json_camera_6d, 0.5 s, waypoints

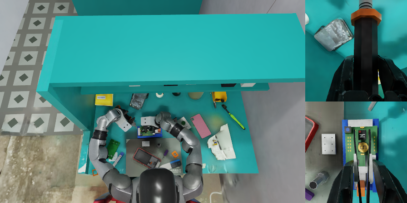R -14 148 1130, -41 41 82, -6 -90 42, 22. L -161 65 1082, 11 1 99, -79 60 8, 28. Camera 1188, 1 -39 -92
{"right": {"position": [-0.014, 0.148, 1.130], "rotation": [-0.912, -0.119, -0.393, -0.064, -0.904, 0.423], "gripper": 0.022}, "left": {"position": [-0.161, 0.065, 1.082], "rotation": [0.600, 0.797, -0.076, -0.792, 0.605, 0.084], "gripper": 0.028}}

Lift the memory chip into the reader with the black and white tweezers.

{"right": {"position": [-0.015, 0.146, 1.130], "rotation": [-0.911, -0.120, -0.395, -0.064, -0.904, 0.422], "gripper": 0.020}, "left": {"position": [-0.162, 0.056, 1.076], "rotation": [0.608, 0.792, -0.057, -0.786, 0.611, 0.100], "gripper": 0.012}}
